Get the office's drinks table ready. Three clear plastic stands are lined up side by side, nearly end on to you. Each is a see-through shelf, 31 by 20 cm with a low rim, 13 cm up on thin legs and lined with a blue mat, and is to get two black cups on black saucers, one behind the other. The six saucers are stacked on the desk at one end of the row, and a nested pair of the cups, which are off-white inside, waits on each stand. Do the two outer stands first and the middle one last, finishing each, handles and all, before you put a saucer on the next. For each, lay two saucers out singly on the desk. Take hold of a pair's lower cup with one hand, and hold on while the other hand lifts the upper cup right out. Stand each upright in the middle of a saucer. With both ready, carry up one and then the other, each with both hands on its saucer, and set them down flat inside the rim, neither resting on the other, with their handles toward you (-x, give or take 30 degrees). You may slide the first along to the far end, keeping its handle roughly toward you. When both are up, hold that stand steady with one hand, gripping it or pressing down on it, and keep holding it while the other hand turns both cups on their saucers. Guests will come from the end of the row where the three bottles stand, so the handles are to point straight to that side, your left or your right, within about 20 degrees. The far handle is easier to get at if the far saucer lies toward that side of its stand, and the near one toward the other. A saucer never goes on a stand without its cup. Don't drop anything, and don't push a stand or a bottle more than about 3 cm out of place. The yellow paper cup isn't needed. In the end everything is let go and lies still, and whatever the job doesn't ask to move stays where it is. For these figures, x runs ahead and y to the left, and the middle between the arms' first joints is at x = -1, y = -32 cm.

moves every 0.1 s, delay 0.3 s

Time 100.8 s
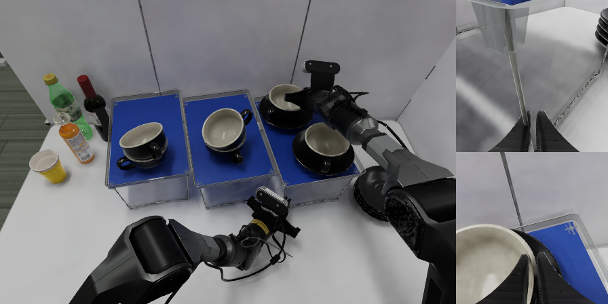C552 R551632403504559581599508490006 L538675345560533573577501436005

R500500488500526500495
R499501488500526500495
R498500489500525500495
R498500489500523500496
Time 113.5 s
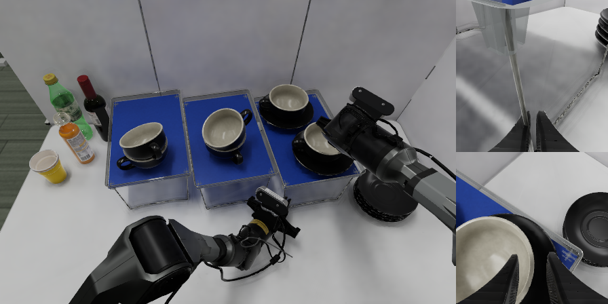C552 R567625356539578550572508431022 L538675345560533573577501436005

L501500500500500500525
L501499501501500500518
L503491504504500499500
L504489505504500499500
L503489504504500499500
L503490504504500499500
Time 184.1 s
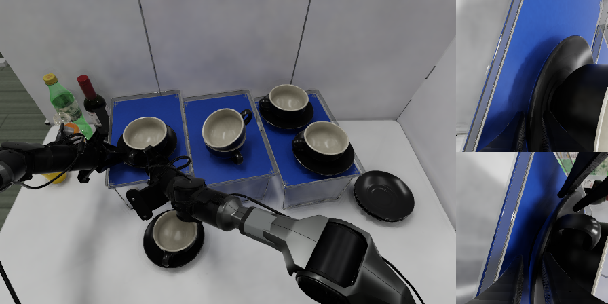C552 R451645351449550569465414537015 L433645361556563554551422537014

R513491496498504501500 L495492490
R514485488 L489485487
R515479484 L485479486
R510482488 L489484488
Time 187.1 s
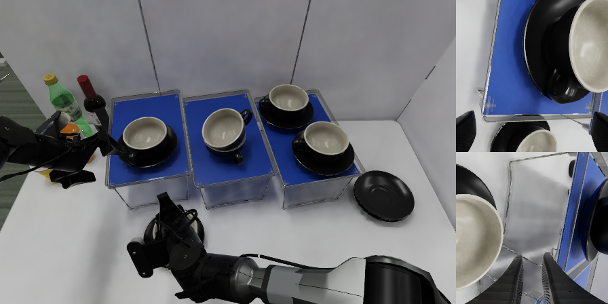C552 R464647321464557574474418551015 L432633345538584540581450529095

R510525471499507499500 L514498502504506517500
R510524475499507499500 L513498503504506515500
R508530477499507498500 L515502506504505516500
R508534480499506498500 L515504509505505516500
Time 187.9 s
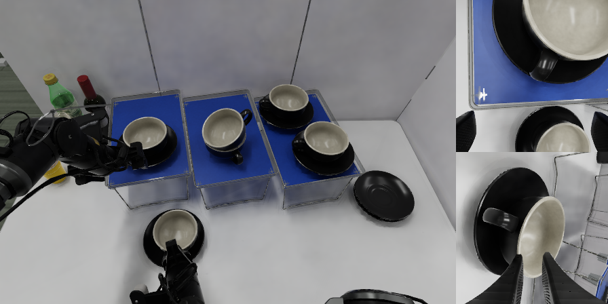C552 R468660302474560576480420556015 L441634342511592537597482514095

R501520498500503498500 L510508514503503506500
R500518498 L509508513503503506500
R499514499 L509506512503502504500
R498511499 L509505511503502504500
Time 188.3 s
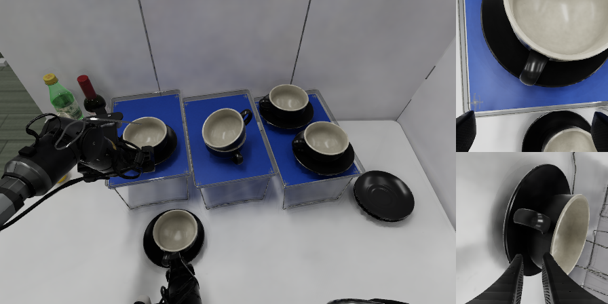C552 R470667299478560576482420558015 L443637343503592538599492510095

R497509500501502500500 L508505511502502503500
R497510500 L508505511502502503500
R497510500 L508505511503502503500
R498508500 L507504509503502502500
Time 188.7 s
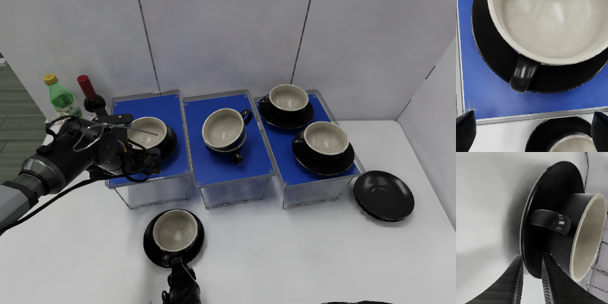C552 R470672299479561576482421558015 L445639345498592539600499508095

R498505501 L506503508
R498502501 L505502507
R499502502 L505502506
R499502502 L505503506
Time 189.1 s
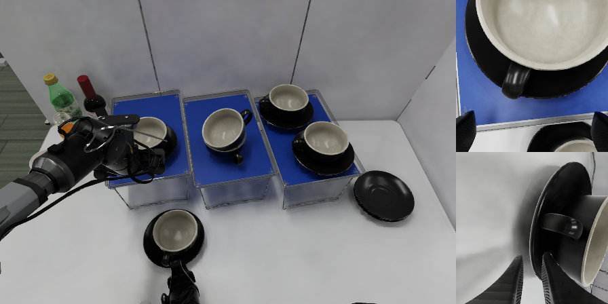C552 R469674298480561577483421559015 L446640346496592540600501506095

R499502502 L505502506
R499501501 L504502505
L502500503
L501499502
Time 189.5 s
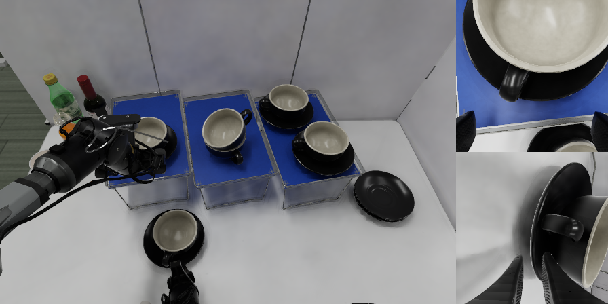C552 R469674298480561577483421558015 L447641347496591540600501506095

hold
hold
hold
hold
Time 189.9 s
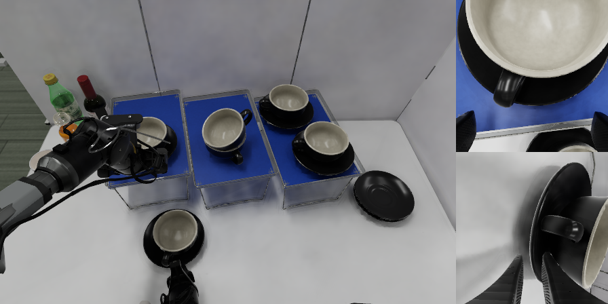C552 R469674298480560577483420558015 L447641348497591541600501505095

L500504503
L500508506
L500515510
L499519513
L498515510
L497510507
L496505506
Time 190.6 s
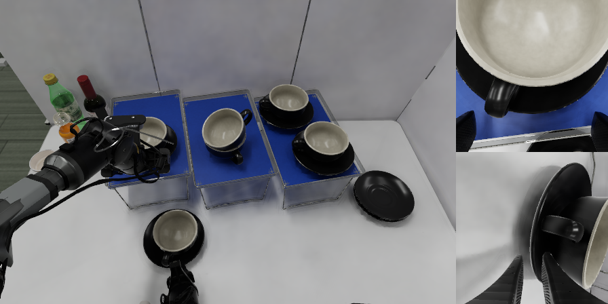C552 R469674298480560577483420558015 L448644350497591541600501505095

L494502508
L492501514
L491501519
L489501525
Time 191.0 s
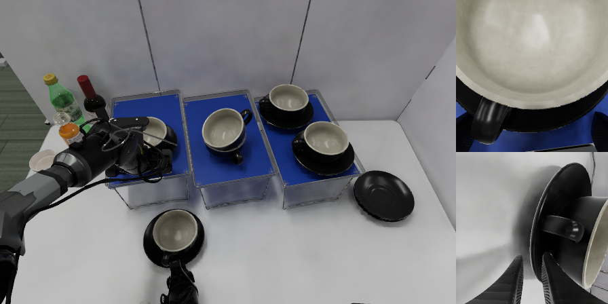C552 R469674298480560577483420558015 L448647352497591541600501505095

L485500529
L483499533
L481499534
L481499534
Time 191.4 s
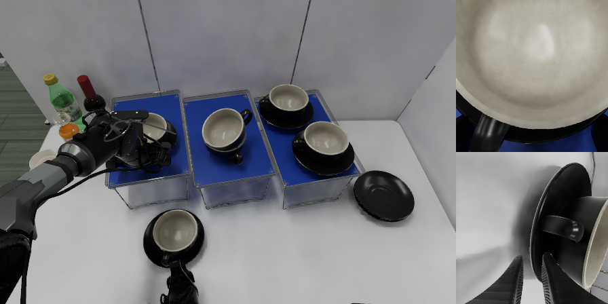C552 R469674298480560577483420558015 L446648360497591542600502504095

L481499534
L481499534
L481499534
L482499531
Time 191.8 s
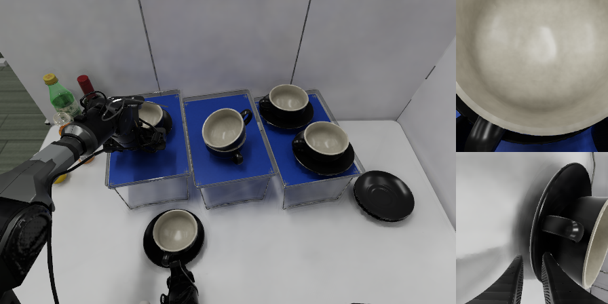C552 R469674298480560577483420558015 L441648372497591541600502504095

L483499528
L488499517
L492499508
L495499502
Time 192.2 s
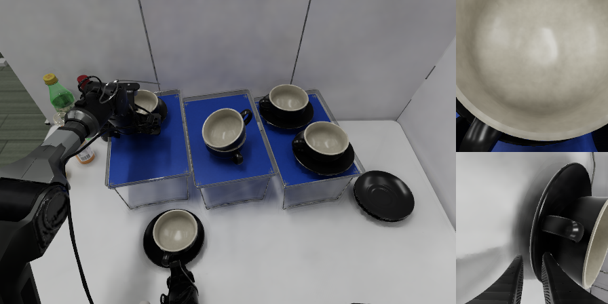C552 R469674298480560577483420558015 L437648383497591541600502504095

L496499501
L496499500
L496499500
L496499500
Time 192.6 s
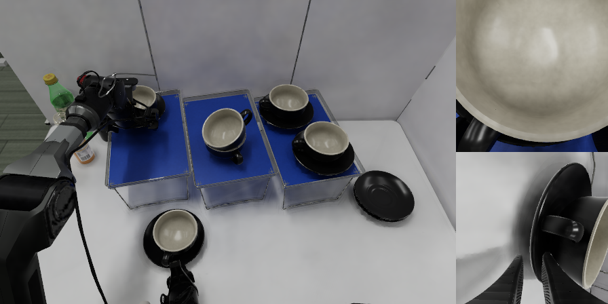C552 R469674298480560577483420558015 L435648386497591541600502504095

L496498498
L496497495500499500500
L497490490
L498483484
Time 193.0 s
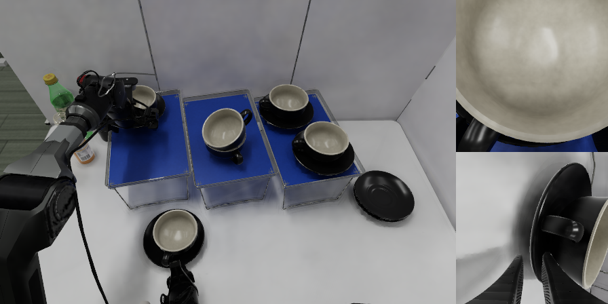C552 R469674298480560577483420558015 L435648386497591541600501504095

L500477483
L500476482
L499485486
L500493489
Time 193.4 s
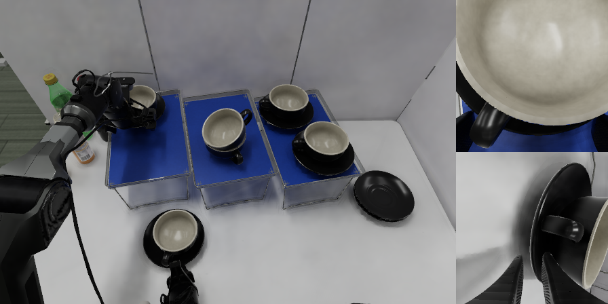C552 R469674298480560577483420558015 L434646384497591541600501505095

L500498492
L500500493
L500499494
L500499494
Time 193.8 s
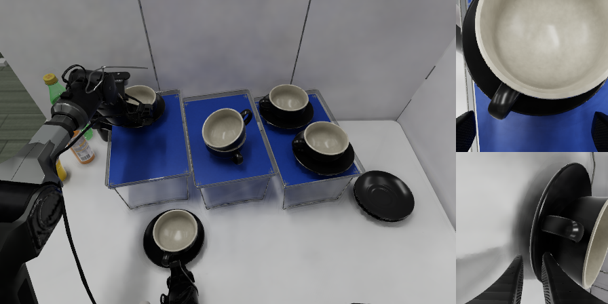C552 R469674298480560577483420558015 L434641382497591542600501505095

L501499495
L501499497
L501499498
hold
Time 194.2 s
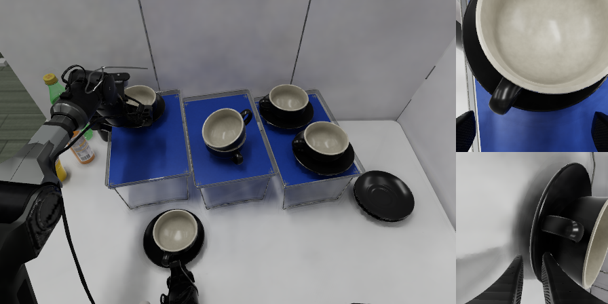C552 R469674298480560577483420558015 L434641381497591541600501506095

hold
hold
hold
R503499501499500500508 L500499494500500497460
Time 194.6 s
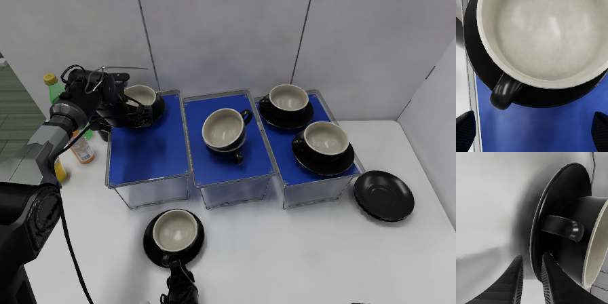C552 R469674298480560577483420558015 L434641380497591541600501505095

R505498501498500500508 L500498487499499495460
R510496502497500500500 L500495475498499490460
R514495501496499500500 L501492468498499485460
R515496502495499500500 L501490466499499484472
R512498502495499500500 L503489465500499484489
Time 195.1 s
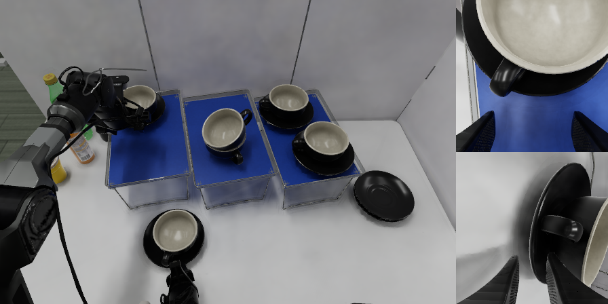C552 R469674298480560577483420558022 L434641376498592539600500505056

R509499501496499500500 L505489464500499484500
R507499501496500500500 L506489463500500484500
R506500500497500500500 L505491474501500488500
R500503499499501500500 L506493473500499488500
